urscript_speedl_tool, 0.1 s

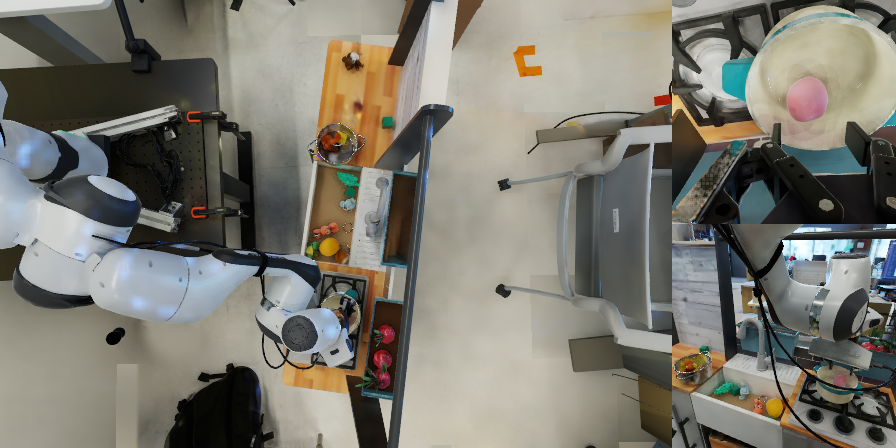R 35 987 -241, 30 94 -17, 32 7 94, 57. Camera 1092, 0 100 4, 100 0 0

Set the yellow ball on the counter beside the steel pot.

speedl(in_tool([0.049, 0.120, -0.048, 0.25, 0.08, 0.15]), a=5)
rq_move(41)
